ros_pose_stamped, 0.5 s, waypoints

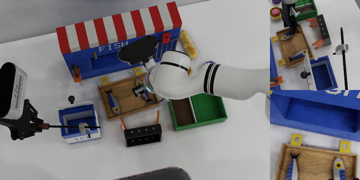R 425 -23 71, 26 10 -96, 30 -95 -2, 35. L 330 255 230, -8 -37 -93, -97 24 -1, 14. Camera 99 70 1032, 32 -6 -95, -19 -98 0
right_pose: {position: {x: 0.4250, y: -0.0228, z: 0.0709}, orientation: {x: -0.979, y: -0.147, z: -0.136, w: 0.029}}
right_gripper: {position: 0.0352}
left_pose: {position: {x: 0.3297, y: 0.2548, z: 0.2297}, orientation: {x: 0.605, y: -0.773, z: 0.121, w: 0.150}}
left_gripper: {position: 0.0136}

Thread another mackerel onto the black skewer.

right_pose: {position: {x: 0.4294, y: -0.0241, z: 0.0504}, orientation: {x: -0.981, y: -0.143, z: -0.132, w: 0.024}}
right_gripper: {position: 0.0340}
left_pose: {position: {x: 0.3297, y: 0.2547, z: 0.2296}, orientation: {x: 0.604, y: -0.773, z: 0.120, w: 0.150}}
left_gripper: {position: 0.0000}
